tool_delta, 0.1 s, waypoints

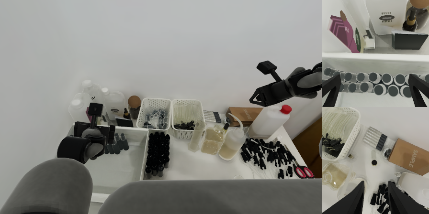R 360 410 429, -22 85 48, 92 1 40, 31. L -241 521 368, -16 66 74, 98 21 2, 89. Base. Camera 696, 1 73 69, 100 -1 0

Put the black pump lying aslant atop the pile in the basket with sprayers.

R481516492495498501499 L500500500500500499500 B500500500
